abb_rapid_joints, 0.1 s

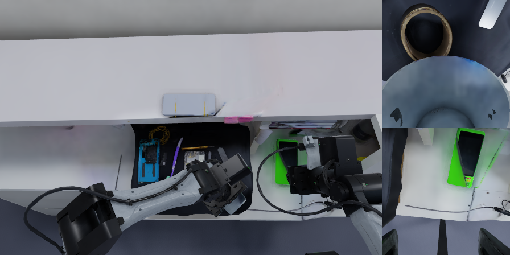R joints 6 59 52 -59 0 0, 234 -286 316, 40 5 -91, 10 -99 -1, 71. L joints -61 115 84 -39 8 -102, 199 -99 218, 5 -36 -93, 62 -72 31, 71. Camera 13 -7 1014, 46 3 -89, 1 -100 -2
T_ROB_R: MoveAbsJ [6.1,59.5,52.2,-58.5,-0.2,0.1], vmax, fine, tool0;
T_ROB_R: g_MoveTo 71.4;
T_ROB_L: MoveAbsJ [-61.3,115.2,83.8,-38.8,7.9,-101.6], vmax, fine, tool0;
T_ROB_L: g_MoveTo 71.4;

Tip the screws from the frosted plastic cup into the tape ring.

T_ROB_R: g_MoveTo 72.2;
T_ROB_L: MoveAbsJ [-60.2,114.3,82.3,-36.3,11.9,-101.4], vmax, fine, tool0;
T_ROB_L: g_MoveTo 66.4;
